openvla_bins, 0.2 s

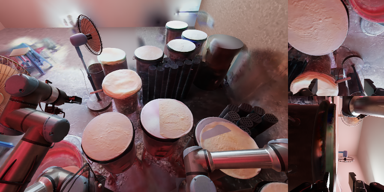R 801 374 837, -86 -37 34, -1 -66 -75, 40. L -399 36 696, -2 23 97, -100 0 -2, 87. Camera 1703, -1 -67 -75

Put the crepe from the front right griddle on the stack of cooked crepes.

125 127 129 128 128 128 116 128 128 128 128 128 128 254
